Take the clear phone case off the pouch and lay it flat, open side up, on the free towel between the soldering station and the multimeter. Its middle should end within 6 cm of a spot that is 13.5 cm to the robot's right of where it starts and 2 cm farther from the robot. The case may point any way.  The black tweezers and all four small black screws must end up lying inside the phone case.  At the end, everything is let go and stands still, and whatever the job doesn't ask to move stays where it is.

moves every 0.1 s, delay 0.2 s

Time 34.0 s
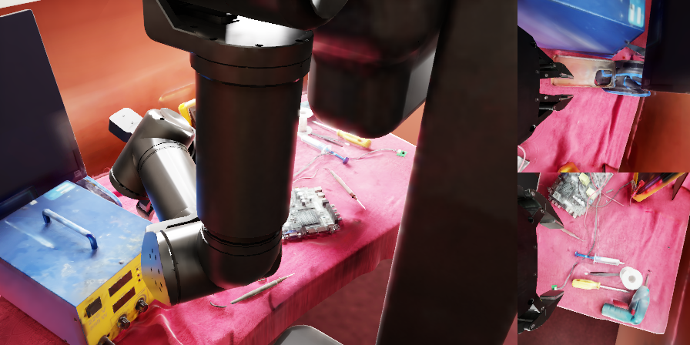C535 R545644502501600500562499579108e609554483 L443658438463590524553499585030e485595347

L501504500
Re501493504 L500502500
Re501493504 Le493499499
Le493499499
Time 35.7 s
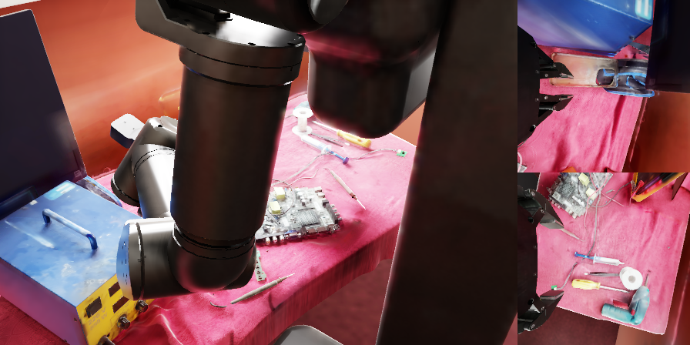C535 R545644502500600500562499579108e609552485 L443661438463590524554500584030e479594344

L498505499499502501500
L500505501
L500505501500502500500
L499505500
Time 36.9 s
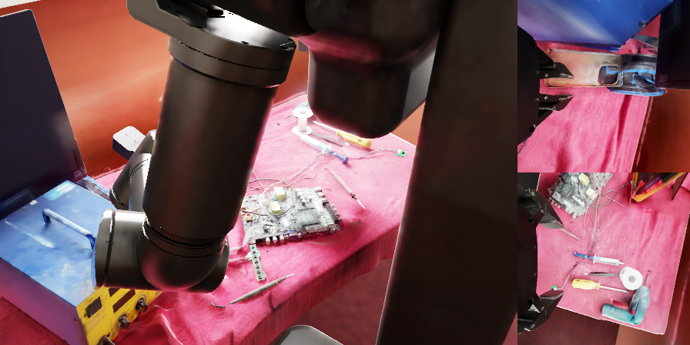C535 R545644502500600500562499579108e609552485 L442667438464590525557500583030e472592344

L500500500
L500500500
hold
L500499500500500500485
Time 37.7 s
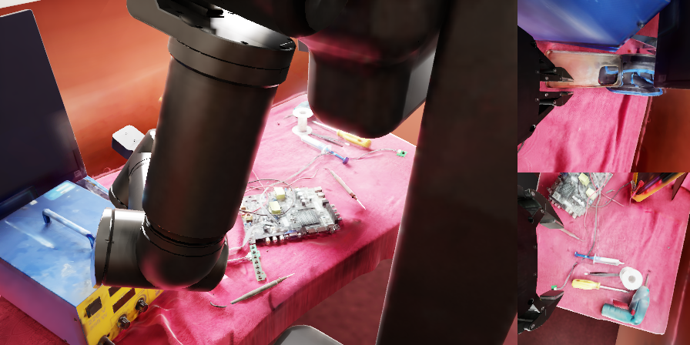C535 R545644502500600500562499579108e609552485 L442667438463590525557500582013e472592344

hold
hold
hold
L503480502
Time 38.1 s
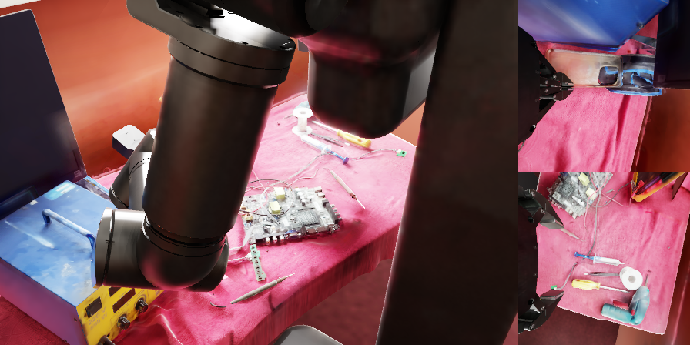C535 R545644502500600500562499579108e609552485 L442666438463590525557501583002e472592344

L506460504
L502470506
L499490503
hold
hold
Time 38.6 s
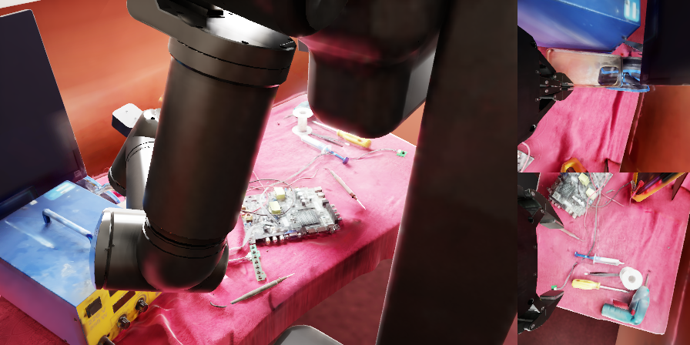C535 R545644502500600500562499579108e608552485 L443656439463590525557500582002e472592344

hold
R488501507500495501490 L508500509500500499499
R477503514501490501490 L516500518499501498499
R469502520502488501483 L521500524499501498499
R466502519501488501488e466509517 L520500524498501498499
R465502519501488501484e466504518 L520501524498501498499
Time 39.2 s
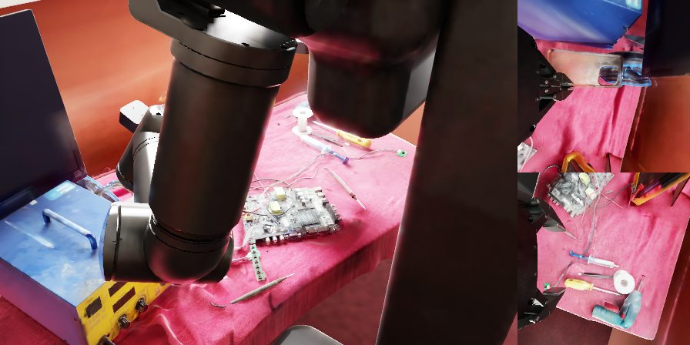C535 R540645505501600501554499584098e604554487 L447656443465591524557500582002e474592348

R468501520502488501489 L520502524498501498499e498495525
R468501519502488501484 L520504522498501497499e495494525
R468502518501488501488 L519504522497502497499
R467502518501488501483e468493515 L518509520497502496499
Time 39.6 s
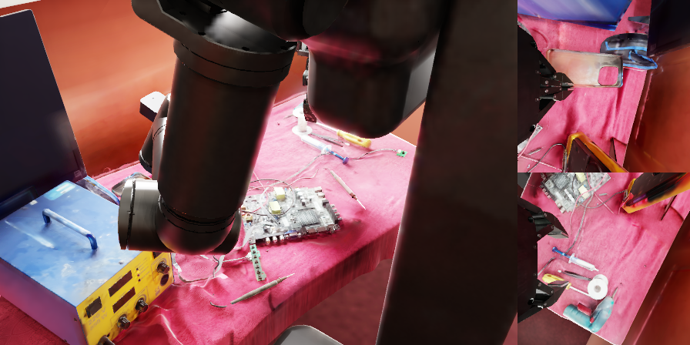C535 R527647514500600502536498593078e589557494 L457658454470593522558500582002e475591359

R468501519502488500488e469489515 L518515519497502496499
R470501521503487500484 L511523511497502498499
R468501519502487501489 L505527507
R469502518502488500484 L500517501
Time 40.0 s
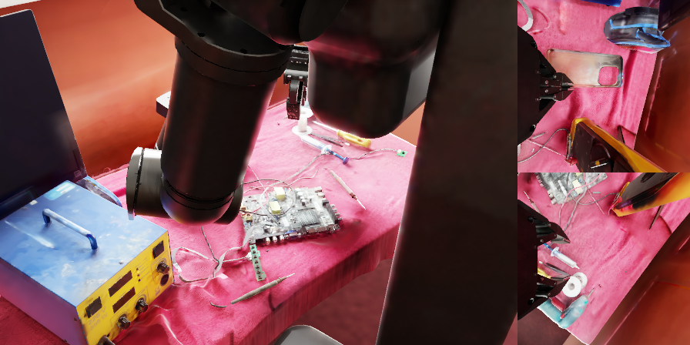C535 R517648520499600503522498598061e579556498 L463662460475595519560499580002e476589368

R469502519502488500489 L498505499
R469502518502488500484
R470502519502488500488 Le489496501
R470504518502487500482 Le488495501
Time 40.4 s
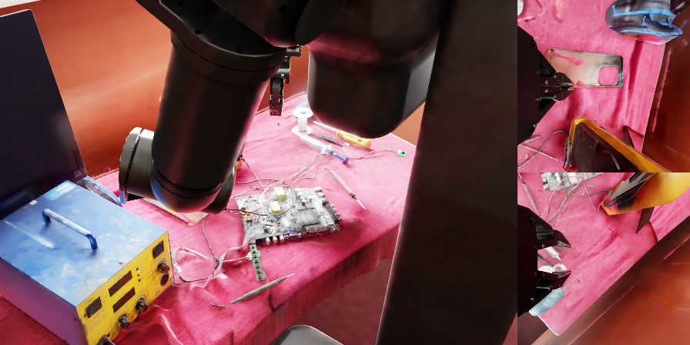C535 R505650527498600504504496600043e567554500 L464668461475595518560500580002e473587371

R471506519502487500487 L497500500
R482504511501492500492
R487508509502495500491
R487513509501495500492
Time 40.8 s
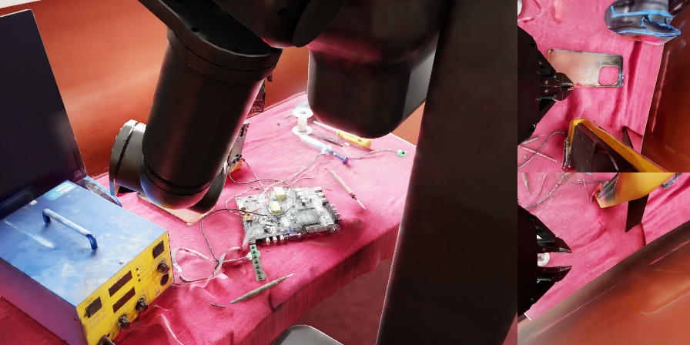C535 R493652533496600505487495599024e556553500 L464667462475595519561501579002e471586372

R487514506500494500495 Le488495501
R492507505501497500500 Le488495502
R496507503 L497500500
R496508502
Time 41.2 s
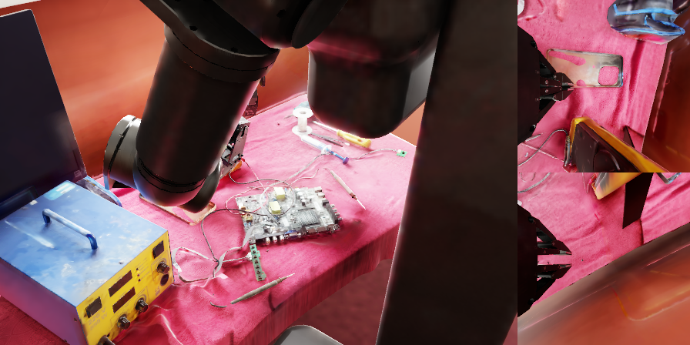C535 R489657536496600505480494598016e550554498 L464668462475595518560500580002e470585372

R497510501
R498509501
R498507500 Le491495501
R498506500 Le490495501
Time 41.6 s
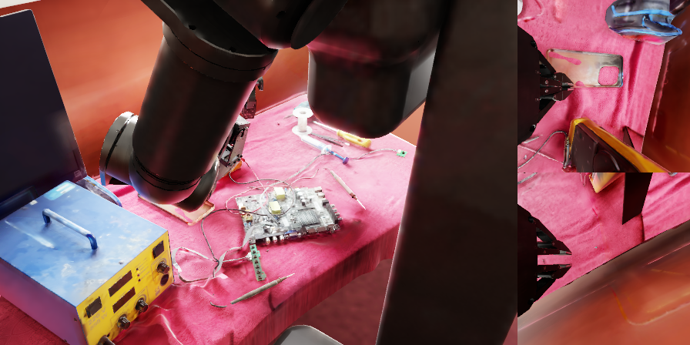C535 R488660537496600506480493598016e547556496 L464668462475595518561501580002e468585372

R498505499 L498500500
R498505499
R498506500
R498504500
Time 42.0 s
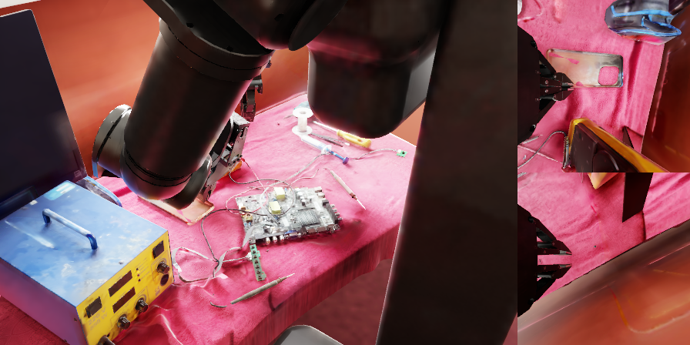C535 R487662537496600506480493598016e545557495 L464668462475595518561501580002e467584373

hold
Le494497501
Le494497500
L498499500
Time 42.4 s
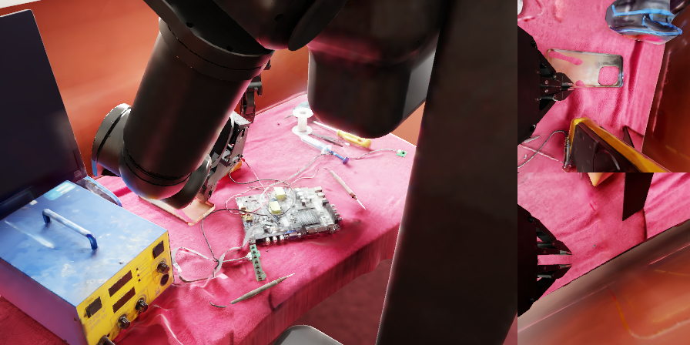C535 R487663537496600506480494598016e544558494 L465668462476595518560500580002e466584373

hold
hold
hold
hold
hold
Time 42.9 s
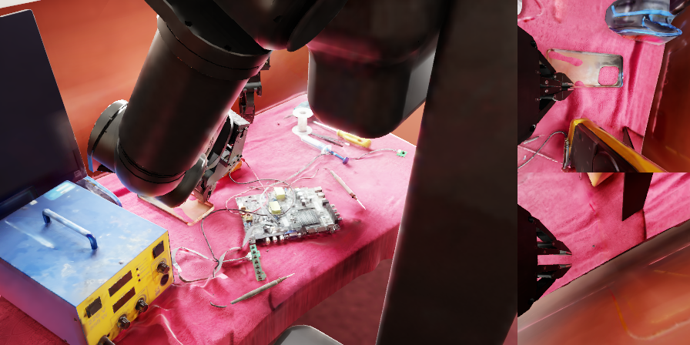C535 R487663537496600506480493598016e544558494 L464668461475595518560501580002e465583373

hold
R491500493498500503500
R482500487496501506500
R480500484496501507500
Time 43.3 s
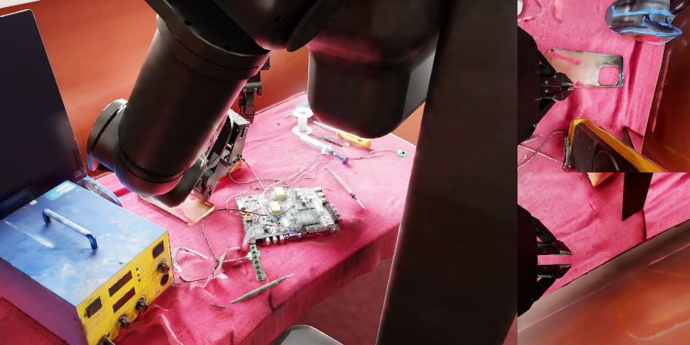C535 R486663536495600505480494598016e544558494 L464668462475595518560501580002e465583373

R484500487497501506500
R488500490497501505500
R494500495498501503500
R495500495499501502500
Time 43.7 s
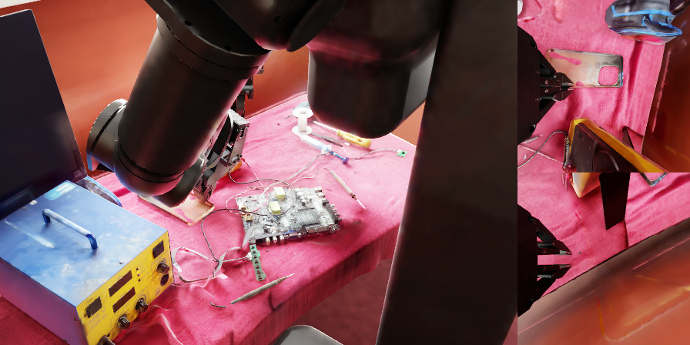C535 R479663531486599500481497598016e544559494 L464668462475595518560501580002e465583373

R494500495499501503500
R494500495
R496500497499501502500
R496500497
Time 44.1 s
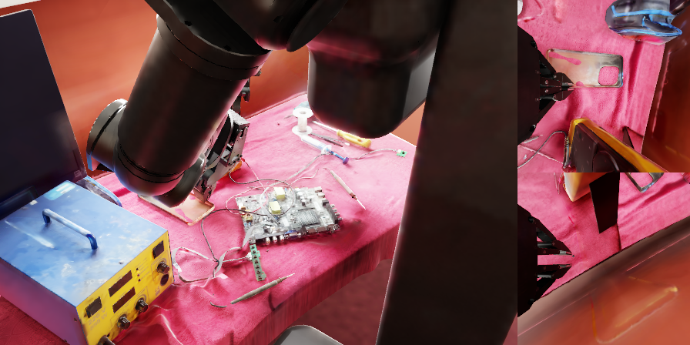C535 R476663529483598499482498598016e544559494 L464668462475595518560501580002e465583373

R496500496499500502500
R495500495
R496500496499500502500
R498500498
